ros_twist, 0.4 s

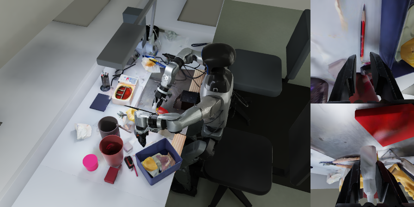R 291 41 52, 26 53 -81, -90 44 0, 17. L 278 291 55, -8 24 -97, -65 73 24, 18. Camera 12 896 1125, 20 -62 -76, -95 -31 0

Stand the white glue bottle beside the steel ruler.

right_twist: {linear: {x: 0.004, y: -0.028, z: 0.005}, angular: {x: 0.02, y: 0.00, z: -0.07}}
right_gripper: {position: 0.000}
left_twist: {linear: {x: 0.000, y: 0.000, z: 0.000}, angular: {x: 0.00, y: 0.00, z: 0.00}}
left_gripper: {position: 0.017}
